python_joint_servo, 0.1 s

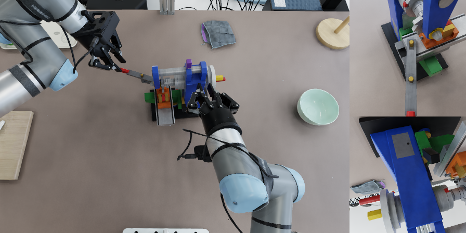R joints 14 -67 105 -58 38 252, 491 -106 226, 90 16 -40, -8 97 21, 29. L joints -53 -134 -69 -124 -143 43, 608 148 161, -13 -41 -90, -94 33 -1, 32. Camera 211 -16 774, 34 -2 -94, 0 -100 1
right.servo_j([0.250, -1.164, 1.836, -1.007, 0.667, 4.402])
right.gripper.move(0.029)
left.servo_j([-0.920, -2.347, -1.197, -2.163, -2.505, 0.757])
left.gripper.move(0.032)

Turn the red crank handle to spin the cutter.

right.servo_j([0.385, -1.365, 1.887, -0.722, 0.998, 4.757])
right.gripper.move(0.028)
